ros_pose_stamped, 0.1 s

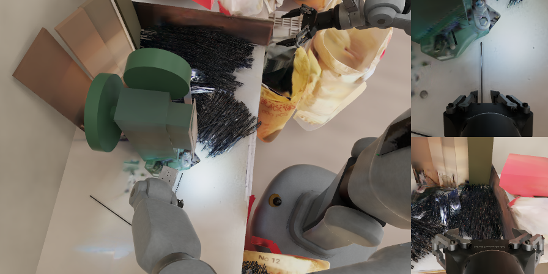R 423 -340 208, 80 21 -57, 26 -97 1, 102. L 467 277 26, 2 -12 -99, -98 -19 0, 25. Camera 312 339 1023, 16 -29 -94, -87 -48 0
right_pose: {position: {x: 0.4226, y: -0.3400, z: 0.2078}, orientation: {x: -0.878, y: -0.120, z: -0.461, w: 0.056}}
right_gripper: {position: 0.1018}
left_pose: {position: {x: 0.4668, y: 0.2769, z: 0.0265}, orientation: {x: 0.770, y: -0.636, z: 0.046, w: 0.038}}
left_gripper: {position: 0.0250}

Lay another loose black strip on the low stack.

left_pose: {position: {x: 0.4700, y: 0.2772, z: 0.0237}, orientation: {x: 0.771, y: -0.634, z: 0.047, w: 0.036}}
left_gripper: {position: 0.0260}
